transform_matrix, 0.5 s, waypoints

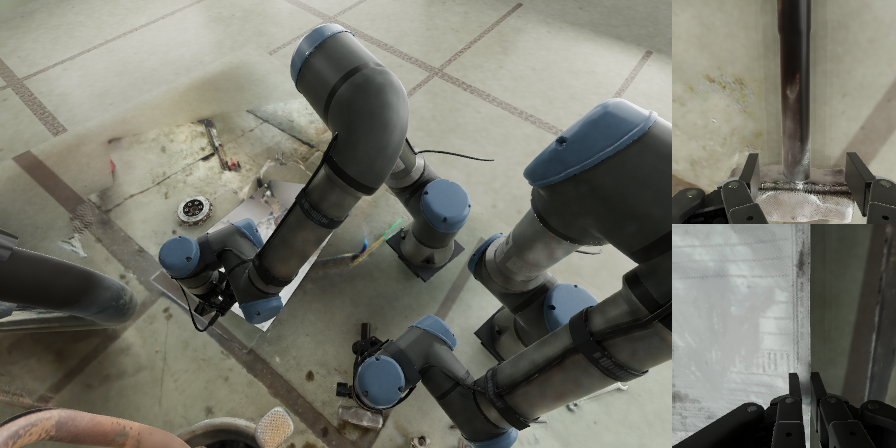R 546 -390 63, 0 -2 -100, 92 38 -1, 9. L 384 24 62, 0 0 -100, -73 68 0, 60. Camera 472 21 941, -32 -41 -86, -79 61 0
right matrix: -0.380 0.925 0.000 0.546 0.925 0.380 -0.017 -0.390 -0.016 -0.007 -1.000 0.063; gripper: 0.009
left matrix: -0.682 -0.731 -0.002 0.384 -0.731 0.682 0.004 0.024 -0.001 0.004 -1.000 0.062; gripper: 0.060

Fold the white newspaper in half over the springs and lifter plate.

right matrix: -0.356 0.934 0.025 0.500 0.931 0.357 -0.077 -0.401 -0.081 -0.004 -0.997 0.176; gripper: 0.000
left matrix: -0.682 -0.731 -0.004 0.384 -0.731 0.682 0.004 0.024 0.000 0.006 -1.000 0.062
